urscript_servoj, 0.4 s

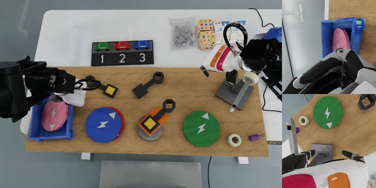R joints 78 -29 8 57 -120 30 29, 482 -159 210, -18 -17 -97, 50 83 -23, 57, tips -26 107 191, -28 180 198, -32 130 140, -50 131 138, -69 135 136. L joints -98 30 45 -77 125 -11 -28, 384 337 164, -9 73 -67, 9 -67 -74, 28, tips 25 123 190, 26 171 195, 33 132 139, 50 134 137, 68 137 135. Camera 174 23 875, 34 7 -94, 9 -100 -4
servoj([1.3570, -0.5033, 0.1470, 0.9990, -2.0930, 0.5202, 0.5128]) # right
rq_move(108) # right
set_thumb([-0.026, 0.107, 0.191]) # right
set_index([-0.028, 0.180, 0.198]) # right
set_middle([-0.032, 0.130, 0.140]) # right
set_ring([-0.050, 0.131, 0.138]) # right
set_little([-0.069, 0.135, 0.136]) # right
servoj([-1.7106, 0.5245, 0.7813, -1.3419, 2.1836, -0.1908, -0.4800]) # left
rq_move(184) # left
set_thumb([0.025, 0.123, 0.190]) # left
set_index([0.026, 0.171, 0.195]) # left
set_middle([0.033, 0.132, 0.139]) # left
set_ring([0.050, 0.134, 0.137]) # left
set_little([0.068, 0.137, 0.135]) # left

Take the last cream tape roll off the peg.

servoj([1.4959, -0.6424, -0.0428, 1.1889, -2.4498, 0.4386, 0.4778]) # right
rq_move(87) # right
servoj([-1.7130, 0.5232, 0.7934, -1.3449, 2.1753, -0.1895, -0.4753]) # left
rq_move(170) # left
